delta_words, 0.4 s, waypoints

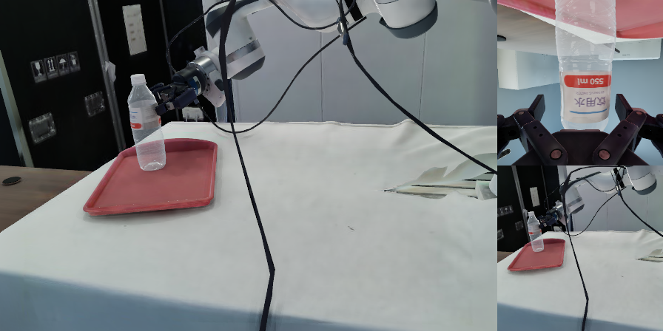R -263 246 991, -68 24 -69, 71 0 -70, 89. Camera 391, -3 38 92, 100 8 0

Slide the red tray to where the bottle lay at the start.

R right 66 up 4 away 36 tipaway 9 ccw 9 tipright 4 close 1
